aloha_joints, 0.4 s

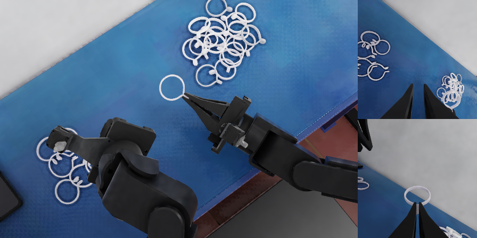R joints 2 10 40 -88 15 -22 -7, 513 -16 120, 93 37 8, 31 -87 39, 3. L joints 12 -10 -31 114 27 65 -60, 533 120 161, 67 -16 -73, 34 -80 50, 15. Torso joints 40. Base. Camera 328 142 885, 21 -15 -97, -59 -80 0
[0.208, -0.178, -0.545, 1.991, 0.477, 1.127, -1.054, 0.15, 0.026, 0.166, 0.693, -1.528, 0.260, -0.377, -0.119, 0.03, 0.040, 0.000, 0.000, 0.000]

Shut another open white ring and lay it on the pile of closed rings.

[0.215, -0.277, -0.545, 1.916, 0.492, 1.016, -1.101, 0.14, 0.018, 0.249, 0.660, -1.573, 0.071, -0.222, -0.062, 0.00, 0.040, 0.000, 0.000, 0.000]
